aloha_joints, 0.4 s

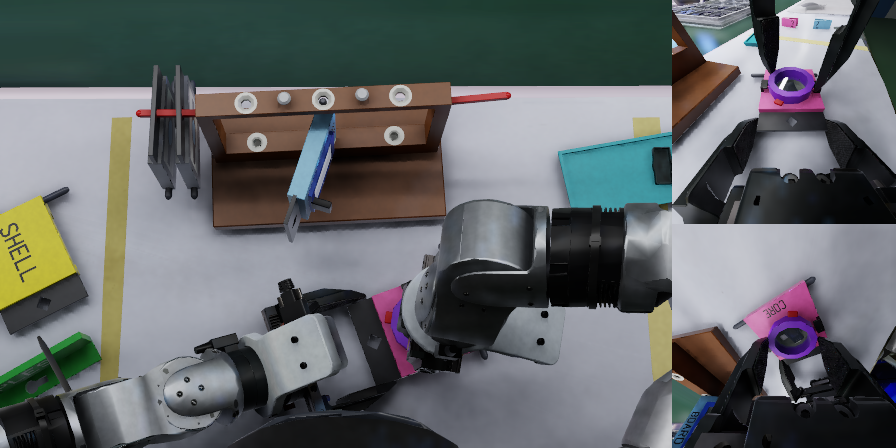R joints -92 -45 85 -23 -72 -71 22, 188 -63 35, 2 7 -100, -98 18 -1, 51. L joints -29 59 -72 -26 -36 5 0, 173 -18 9, 29 -84 -45, -94 -33 0, 72. Camera 87 5 847, 22 1 -98, 0 -100 -1
[-0.512, 1.023, -1.249, -0.459, -0.627, 0.089, -0.001, 0.88, -1.614, -0.785, 1.485, -0.403, -1.254, -1.236, 0.387, 0.63]

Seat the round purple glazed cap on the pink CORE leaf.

[-0.512, 1.023, -1.249, -0.459, -0.627, 0.089, -0.001, 0.37, -1.605, -0.816, 1.564, -0.364, -0.888, -1.034, 0.731, 0.12]
